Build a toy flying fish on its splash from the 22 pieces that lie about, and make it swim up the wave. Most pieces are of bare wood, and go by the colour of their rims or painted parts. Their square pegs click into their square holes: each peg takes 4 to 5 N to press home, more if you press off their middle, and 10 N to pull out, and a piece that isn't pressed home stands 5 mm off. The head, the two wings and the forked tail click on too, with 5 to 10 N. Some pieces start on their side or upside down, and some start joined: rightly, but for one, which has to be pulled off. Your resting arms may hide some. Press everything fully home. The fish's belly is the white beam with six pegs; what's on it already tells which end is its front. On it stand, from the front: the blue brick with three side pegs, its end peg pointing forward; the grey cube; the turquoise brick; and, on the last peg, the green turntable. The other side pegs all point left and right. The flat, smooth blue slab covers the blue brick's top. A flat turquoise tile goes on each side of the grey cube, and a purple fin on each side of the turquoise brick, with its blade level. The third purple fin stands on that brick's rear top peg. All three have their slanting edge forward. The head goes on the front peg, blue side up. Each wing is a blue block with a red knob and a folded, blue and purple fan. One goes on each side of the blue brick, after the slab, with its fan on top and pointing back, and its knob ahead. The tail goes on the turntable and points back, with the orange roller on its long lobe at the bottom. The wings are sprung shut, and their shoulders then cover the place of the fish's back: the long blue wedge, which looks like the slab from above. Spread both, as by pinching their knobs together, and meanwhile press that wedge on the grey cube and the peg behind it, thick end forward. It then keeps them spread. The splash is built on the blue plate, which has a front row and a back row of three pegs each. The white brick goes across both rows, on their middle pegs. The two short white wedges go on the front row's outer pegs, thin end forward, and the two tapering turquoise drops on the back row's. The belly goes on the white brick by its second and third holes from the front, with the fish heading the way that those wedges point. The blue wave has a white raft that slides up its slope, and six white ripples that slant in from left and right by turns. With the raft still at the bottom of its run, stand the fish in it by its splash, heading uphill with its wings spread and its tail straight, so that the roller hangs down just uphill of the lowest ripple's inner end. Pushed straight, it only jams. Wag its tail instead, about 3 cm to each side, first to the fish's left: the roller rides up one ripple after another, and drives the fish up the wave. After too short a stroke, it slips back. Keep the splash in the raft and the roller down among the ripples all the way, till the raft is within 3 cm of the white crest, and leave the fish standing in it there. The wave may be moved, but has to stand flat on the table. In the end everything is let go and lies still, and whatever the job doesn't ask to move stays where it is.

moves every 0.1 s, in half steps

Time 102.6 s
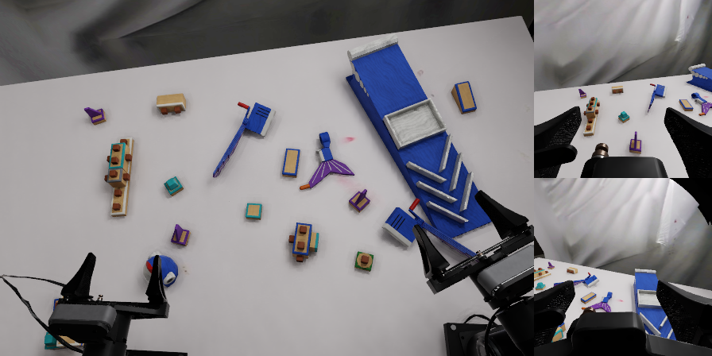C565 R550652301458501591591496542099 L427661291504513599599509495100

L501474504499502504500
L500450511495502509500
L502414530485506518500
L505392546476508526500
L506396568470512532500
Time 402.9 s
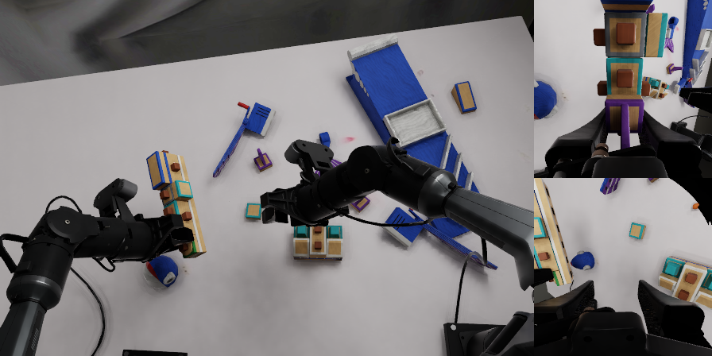C565 R487675309437578501578562509053 L447674301553582522581443516031

R502506511515476493500 L426492529505478517490
R500510513518472491500 L414490533506474519490
R503504510515476493500 L431492527503478516490
R500508511518472491500 L438496525502480513490
R498512516520466490500 L440498526502482513490
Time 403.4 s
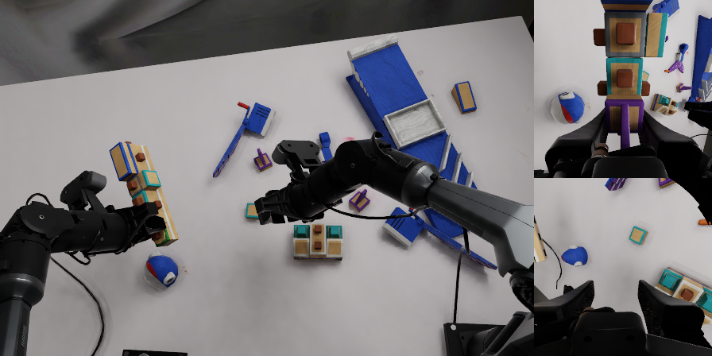C565 R485679311441581497578557527053 L434671306542585531583450524031

R495518520524458487500 L455500520500486511490
R495520521526456486500 L470504513499490508490
R495520520526456486500 L483506507499492504490
R495518520526456486500 L487506506499492502490
R495518521526456486500 L489506507499494502490
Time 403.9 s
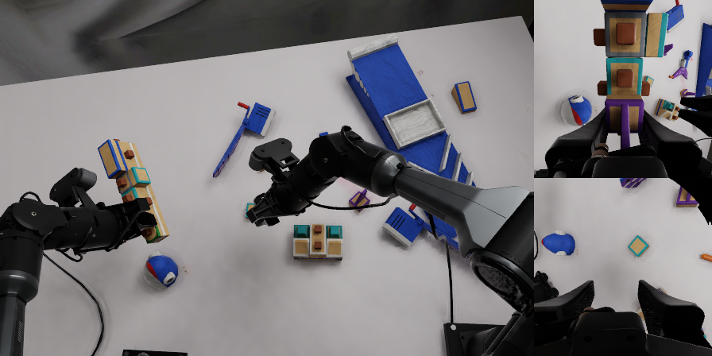C565 R481685315449586494570545555053 L430671307539586532584452526031

R495518521526456486500 L489506507499494502490
R494518523526456486500 L489506507499494502490
R496518524526456486500 L490506505499494502490
R496516524526456486500 L490506505499494502490
R498516525526456486500 L492504506499494502490
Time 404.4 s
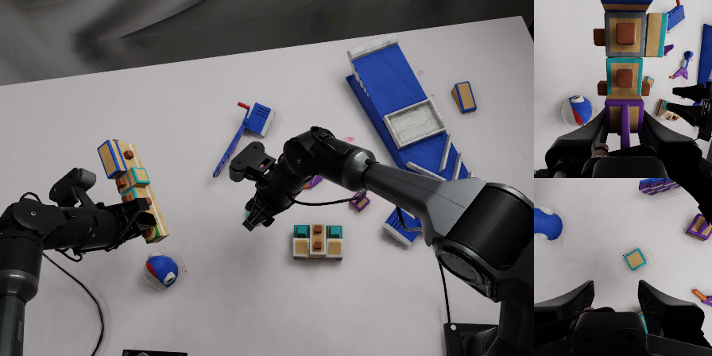C565 R478691318457590495556531577053 L430671307539586532584452527031

R497516527526456486500 L492504506499494502490
R497516527526456486500 L492504506
R495514526526458486500 L492504506
R498512525524460487500 L492504506
R501504522519470490500 L492504506
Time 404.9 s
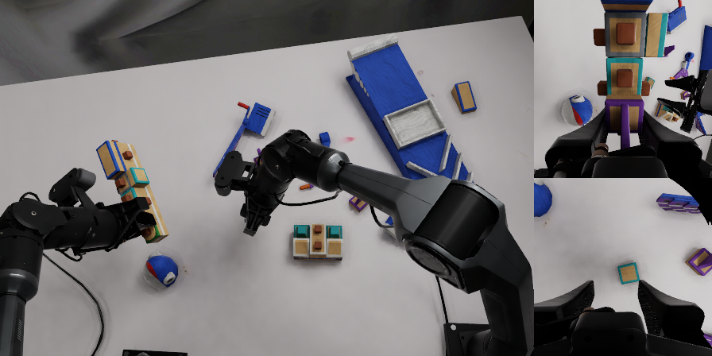C565 R474697322465594497534515593053 L430671308539587532583452528031

R505502521516474491500 L494502504
R506500519515478493500 L497502503
R506498519515478493500
R504498518515478493500
R504494518513484494500
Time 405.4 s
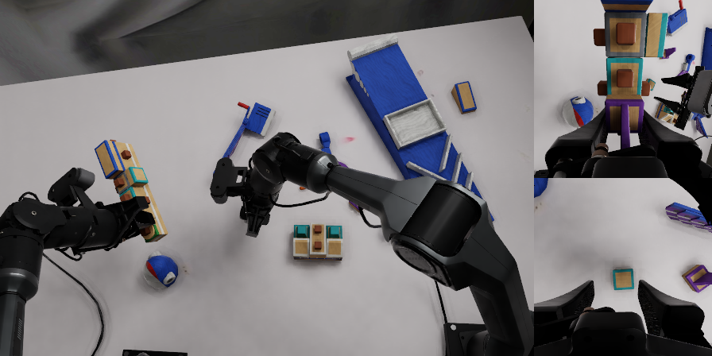C565 R473700323470595500519506598053 L429671308538587532583453529031

R507494517511484493500
R506494519513484494500
R509492516510488495500
R510488514508492496500
R510486514505496498500
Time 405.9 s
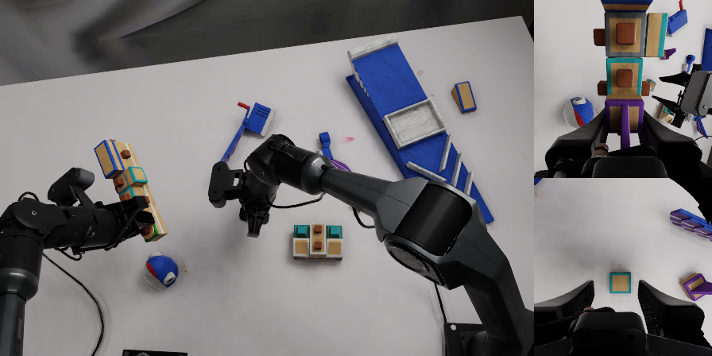C565 R472702324472596501512502599053 L429671308537587533583453529031

R511484512505496498500
R511484510505496498500
R513486511505496498500
R513484511
R513486511
R513486511
R513486511
R513486511
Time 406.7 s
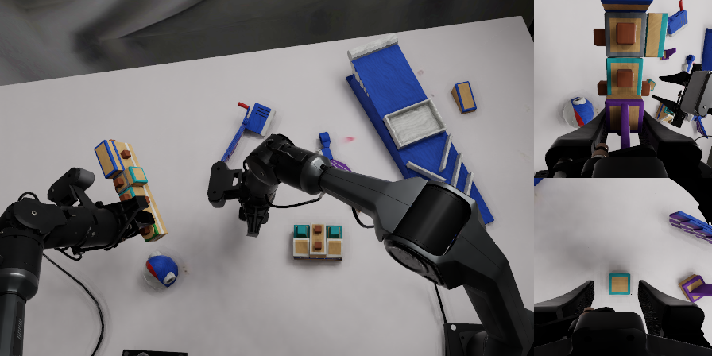C565 R472702325472596502511502599053 L429671308537587533583453529031

R513486511
R511486510
R508486507
R504488506
R504488506
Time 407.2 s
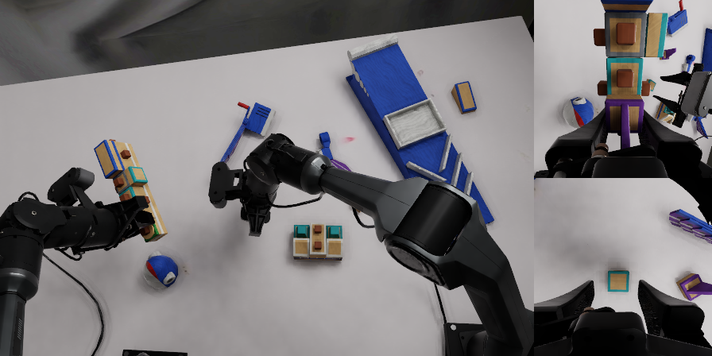C565 R472701325473596502510500600053 L429671308537587533583453529031

R502488505
R502488505
R502488505
R502488505
R502488505
R502490505
R502492505
R502494505
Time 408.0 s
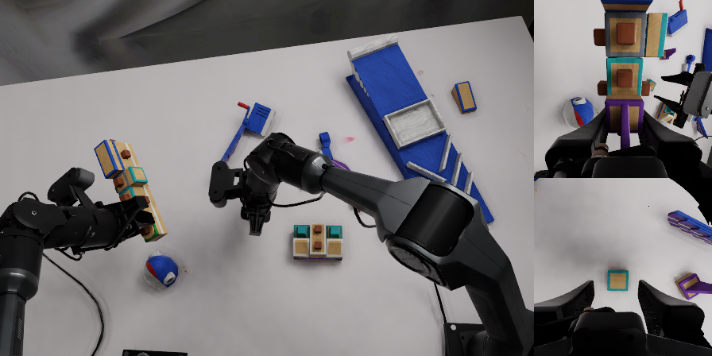C565 R473701325473596502509500600053 L429671308537587533583453529031

R502494505
R501496503
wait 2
R503512499498502499500
R504524495
R501534496
R496542499
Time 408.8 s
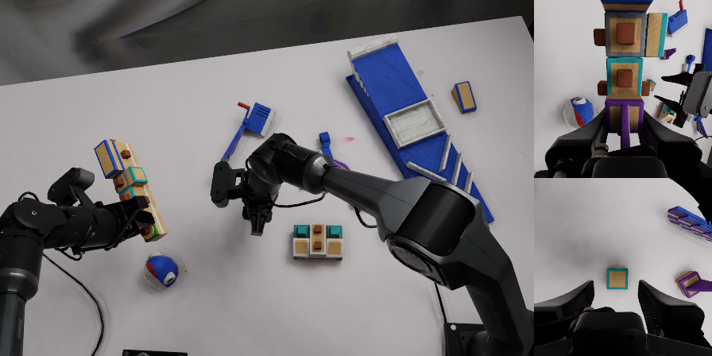C565 R473702325473596503510500599053 L429671308537587533583453529031

R494536500
R494536498
R494534498
R494536498
R495532496
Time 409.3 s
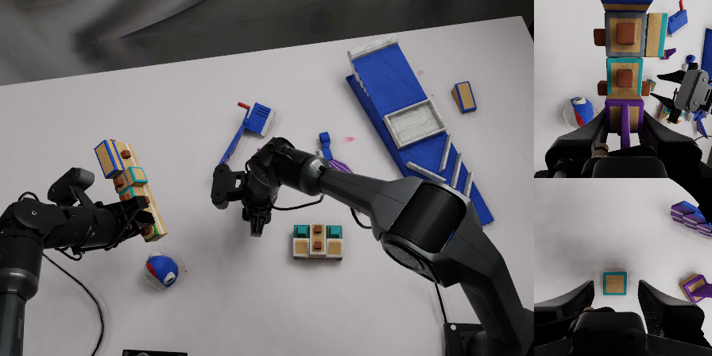C565 R472705326473596503510500599053 L429671308537587533583453529031

R495530496
R495530496
R495530496
R495528496
R496524494
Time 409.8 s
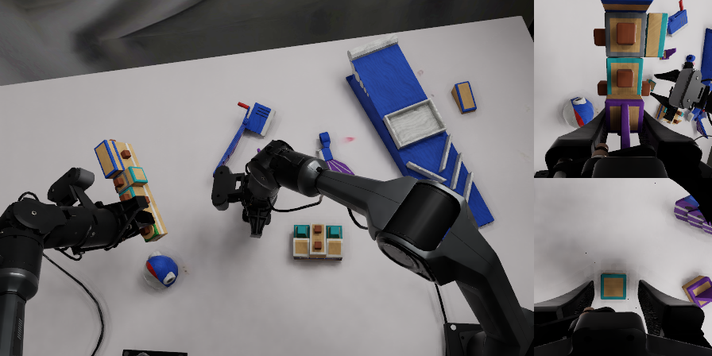C565 R472708326473596503511500599053 L429671308537587533583453529031

R496520494
R496518494
R496518494
R496518494
R496516494
R496516494
R496516494
R496516494
R496516494
R496516494
R496514494
R496514492
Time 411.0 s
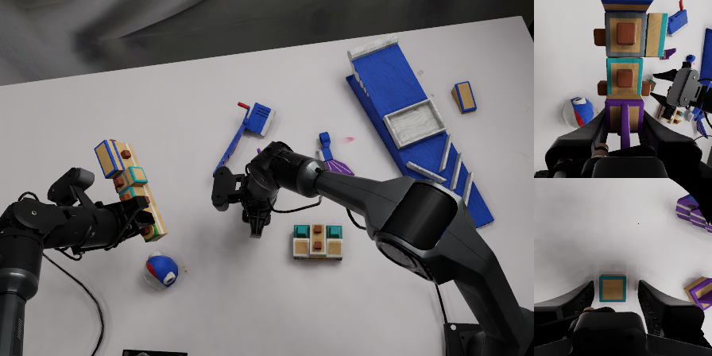C565 R472709327473596503511500599053 L429671308537587533583453529031

R498508493
R498506493
R498506495
R498506495
R498506495
R498506495
R498506495
R499504496
R499504496
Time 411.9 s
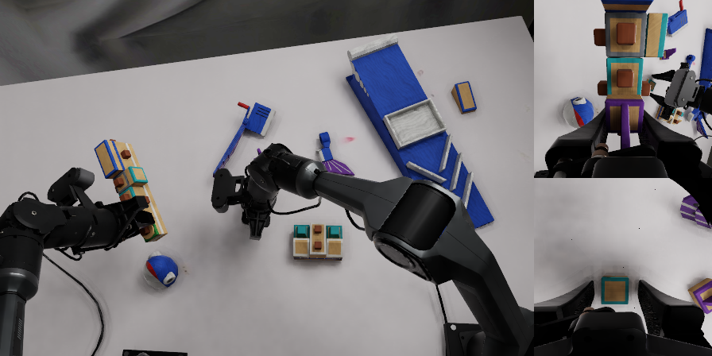C565 R472710326473596503511500599053 L429671308537587533583453529031

R501502498
hold
hold
R500500500499500497460
R500500500499500497460
R500500500501500498462
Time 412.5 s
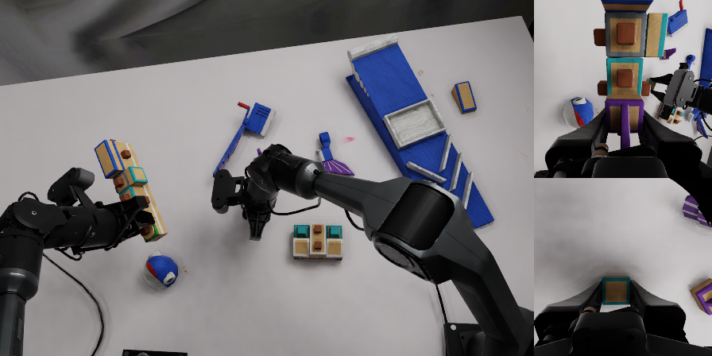C565 R472711326473596502511500599030 L429671308537587533583453529031

R500498500500500500471
R502498501500500500471
R502498501501500498471
R502482501
R502468501
R503454499
R501440503
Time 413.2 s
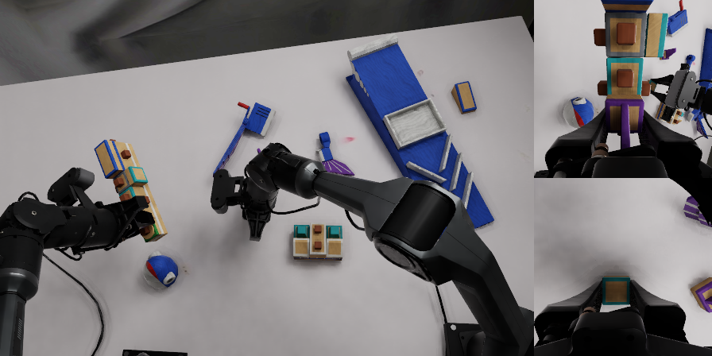C565 R472709325474597501511502599030 L429671308537587533583453529031

R504442501497506503490 L499502491502508507490
R506452500492514504490 L498506482502514511490
R514456496485526505490 L495508473505526521490
R517454493479536505490 L493508466508536526490
R522450493475542506490 L495506466511542529490
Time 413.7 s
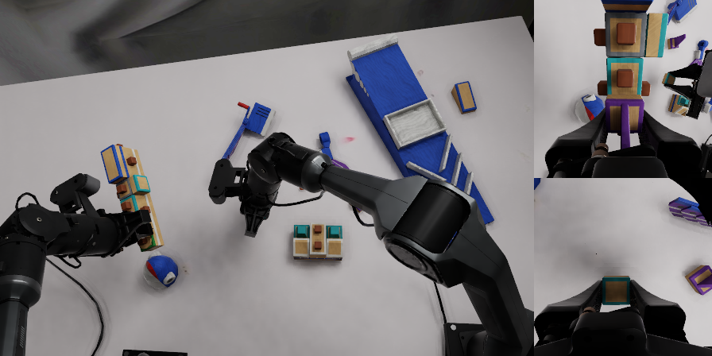C565 R473701324472596498523509597030 L428674304532590529591462518031

R527452490473542505490 L496506469510542531490
R527454488473542505490 L497504471510544531490
R528454487473542505490 L497502478513542530490
R526454486472542507490 L498500482513544530490
R527456484472542507490 L498500487513542530490
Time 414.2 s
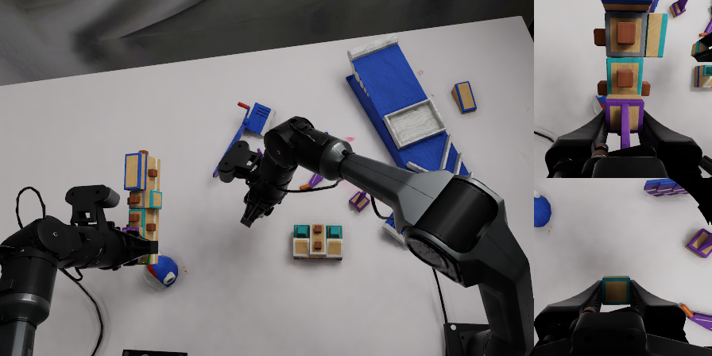C565 R476694322465593490548527583030 L427676299522594526597480488031

R527456484470542506490 L499498491513542528490
R526456486471542505490 L500498494513542528490
R527454484471542505490 L503496499515544529490
R525454483473542505490 L504494501515544529490
R525456483472542507490 L505492504515542529490
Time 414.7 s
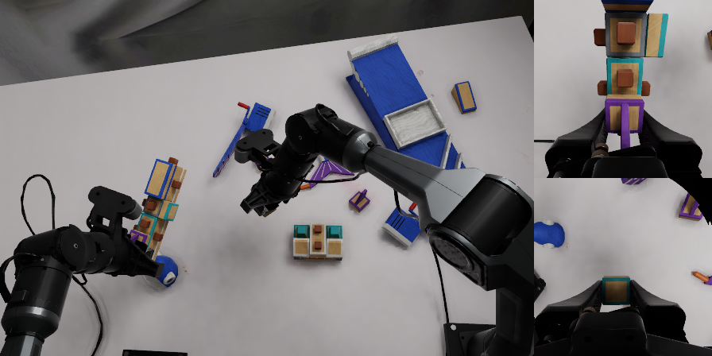C565 R480686319458589485568542559030 L427676297512595527591500458031

R525456483472542507490 L506490506516542527490
R519466490480528503490 L504492506510528519490
R517468489482524504490 L504490506511526517490
R517470489482524504490 L506490506511526517490
R519470490482524504490 L506490508511526517490
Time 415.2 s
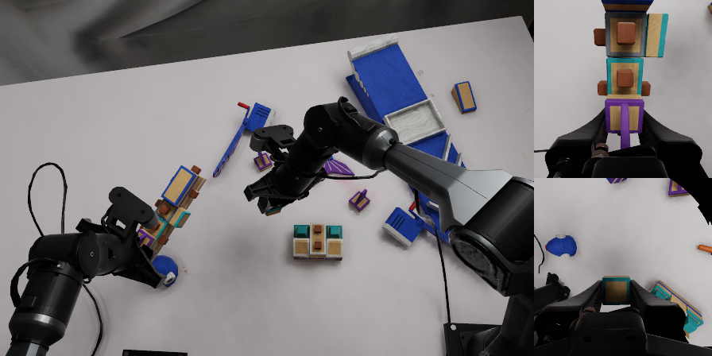C565 R483681317451586483577551538030 L428676298506595530579514440031

R515476493487518502490 L504490508509518512490
R513476492489514502490 L504490508509516510490
R514476490489514502490 L506490506509516510490
R514474490486518504490 L507490509511518510490
R516474491486518504490 L506490508511520510490
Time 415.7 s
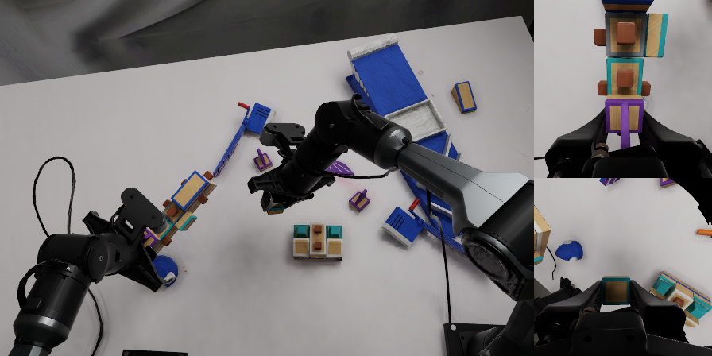C565 R484678317448583482580555525030 L429676299503595532570521432031

R514478490487516502490 L506490508509516510490
R511482493491510501490 L504490506508510507490
R508486494494504500490 L502490505508506503490
R508488494 L501490504506502500490
R506488494 L501490504
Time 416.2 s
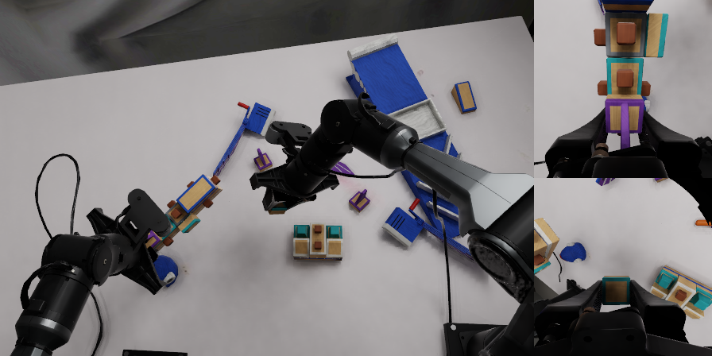C565 R485677316446582482581556518030 L430675299502594534565525428031

R506488496 L501492503
R506488496 L501492503
R506488496 L501492503
R506488496 L501492503
R505490498 L501492503
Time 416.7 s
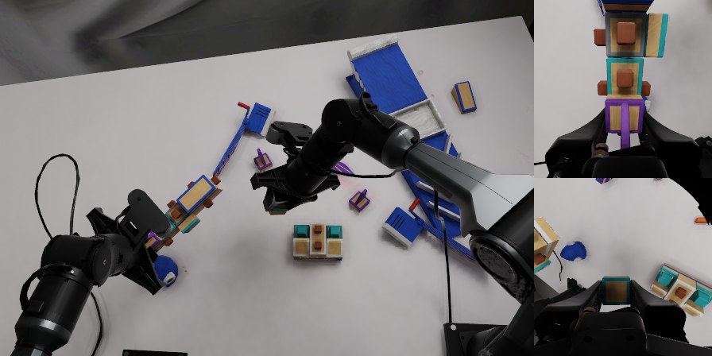C565 R486677315447582481581556518030 L430675299502594535564525428031

R502494501 L501494503
R502496501 L501496503
hold
hold
R505488498492514504490 L507496505504512508490
R511476493483526505490 L512492508509526516490
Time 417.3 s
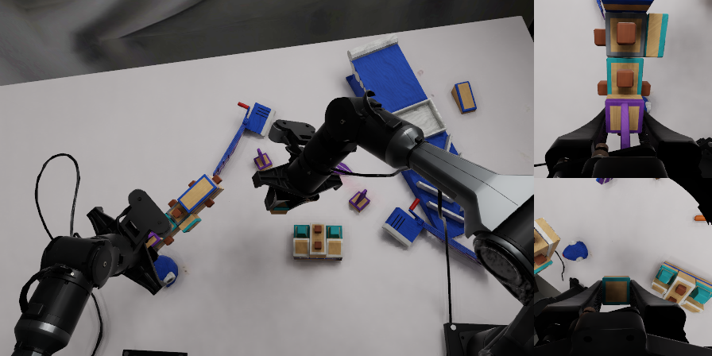C565 R487675315445581481581558514030 L431674300502593537562528426031

R516470491477536505490 L517490512511536523490
R519468490475540506490 L516488514512540525490
R520470486473540505490 L518488515514542526490
R520470486473540505490 L520486516514542526490
R517470487473540505490 L523486514514544526490
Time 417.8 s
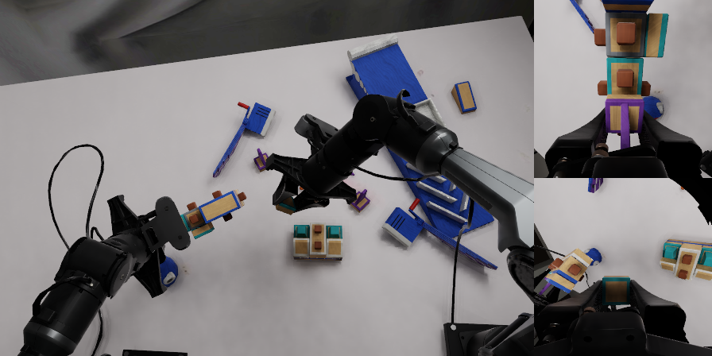C565 R490667313437576484577560481030 L435672302498589545533543416031

R517470487475540506490 L524486515514542526490
R517470489475540506490 L526484516514542526490
R519472490475540506490 L529484514514542526490
R516472491472542507490 L531482515514542526490
R512474489472542507490 L532482518517542525490
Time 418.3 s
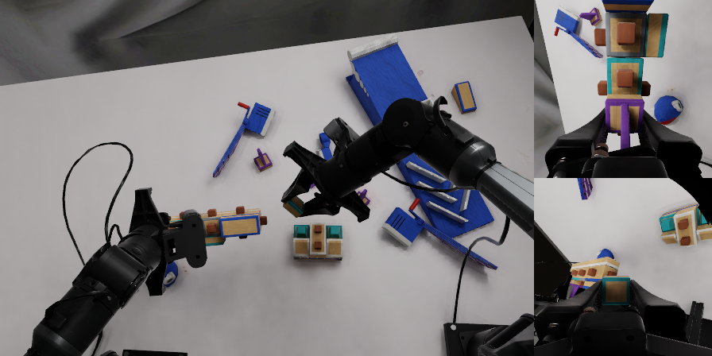C565 R494660309430571489565556450030 L441669305498584554500554416031

R499490491482530504490 L536480519517542525490
R487504495491518501490 L538480520517542525490
R485510501497508501490 L542480519516542527490
R489508502 L543480522516542527490
R493508502 L547480523517542525490
